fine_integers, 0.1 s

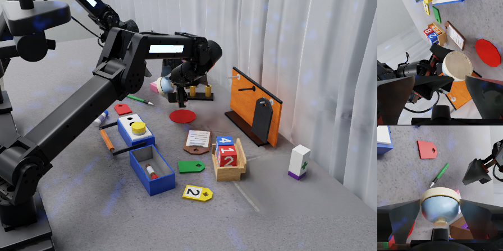R 466 110 110, -15 79 -60, 18 62 76, 61. L 431 173 152, 25 -92 -30, 40 38 -83, 72. Camera 23 -833 611, 41 74 -53, 87 -49 0
46634,10969,10994,-1466,-26271,-12779,6120,43144,17303,15167,2634,22130,-15110,7167

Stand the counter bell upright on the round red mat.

47392,10832,11228,873,-27796,-12809,5000,43178,17380,15030,2572,22216,-15033,7192
